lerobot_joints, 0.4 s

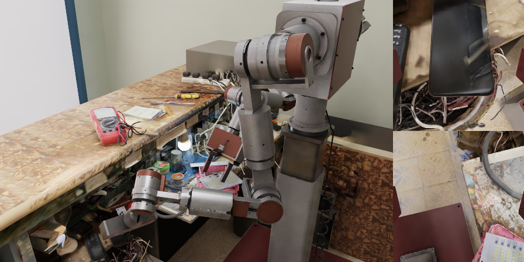R joints 132 -107 -155 -77 35 73 -3, 250 211 158, 13 55 -82, 97 -24 -1, 84. L joints -79 -92 57 -108 -42 74 61, 401 540 68, 64 -29 -71, -42 -91 -1, 82. Camera -296 1150 824, 50 -76 -42, -83 -55 0
{"right_j1.pos": 132.2, "right_j2.pos": -107.3, "right_j3.pos": -154.9, "right_j4.pos": -77.0, "right_j5.pos": 34.7, "right_j6.pos": 73.3, "right_j7.pos": -2.7, "right_grip.pos": 100, "left_j1.pos": -79.2, "left_j2.pos": -92.1, "left_j3.pos": 56.5, "left_j4.pos": -108.1, "left_j5.pos": -41.9, "left_j6.pos": 73.6, "left_j7.pos": 60.8, "left_grip.pos": 98}

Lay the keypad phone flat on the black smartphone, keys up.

{"right_j1.pos": 131.8, "right_j2.pos": -107.3, "right_j3.pos": -155.2, "right_j4.pos": -76.7, "right_j5.pos": 34.6, "right_j6.pos": 73.1, "right_j7.pos": -2.7, "right_grip.pos": 100, "left_j1.pos": -80.1, "left_j2.pos": -78.5, "left_j3.pos": 54.0, "left_j4.pos": -92.6, "left_j5.pos": -57.2, "left_j6.pos": 69.6, "left_j7.pos": 68.7, "left_grip.pos": 98}
